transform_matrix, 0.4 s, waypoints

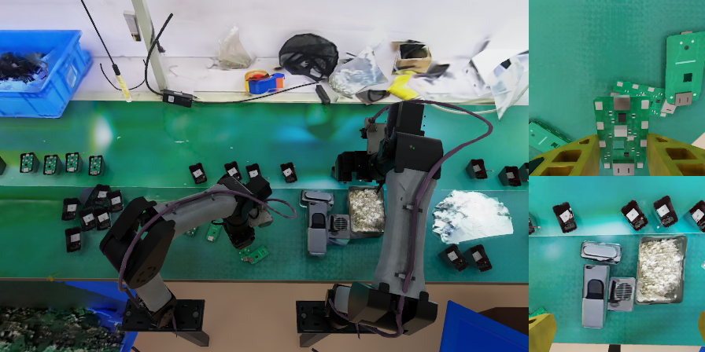R 270 -269 312, 46 2 -89, 2 -100 -2, 94. L 202 36 61, -3 1 -100, -85 -52 2, 30. Camera -139 -31 918, 54 0 -84, 1 -100 1
right matrix: 0.886 0.020 0.463 0.270 0.011 -1.000 0.024 -0.269 0.463 -0.016 -0.886 0.312; gripper: 0.094
left matrix: 0.518 -0.855 -0.027 0.202 -0.855 -0.519 0.012 0.036 -0.024 0.017 -1.000 0.061; gripper: 0.030

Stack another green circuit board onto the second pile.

right matrix: 0.886 0.021 0.463 0.270 0.011 -1.000 0.024 -0.269 0.463 -0.016 -0.886 0.312
left matrix: 0.949 -0.313 0.038 0.227 -0.313 -0.950 0.008 0.081 0.033 -0.020 -0.999 0.072; gripper: 0.024
